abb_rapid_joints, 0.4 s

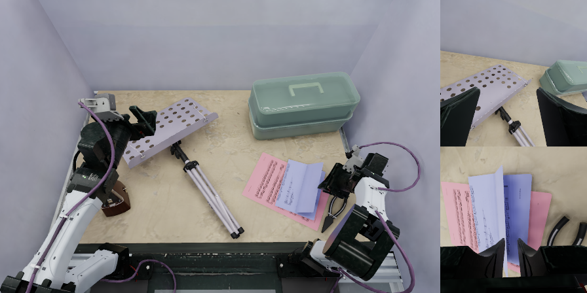R joints -35 79 46 -37 -28 -5, 251 -390 74, 51 20 -83, -32 -85 -41, 21. L joints -14 60 59 -2 -5 -20, 369 215 351, 98 -16 -8, -12 -94 33, 88. Camera -112 -15 977, 51 -1 -86, -1 -100 0
T_ROB_R: MoveAbsJ [-35.2,79.3,46.1,-36.6,-28.0,-4.6], vmax, fine, tool0;
T_ROB_R: g_MoveTo 21.1;
T_ROB_L: MoveAbsJ [-13.9,59.9,58.6,-2.4,-4.9,-19.5], vmax, fine, tool0;
T_ROB_L: g_MoveTo 87.8;

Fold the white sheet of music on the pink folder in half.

T_ROB_R: MoveAbsJ [-35.5,78.0,48.7,-40.9,-27.2,-6.1], vmax, fine, tool0;
T_ROB_R: g_MoveTo 36.0;
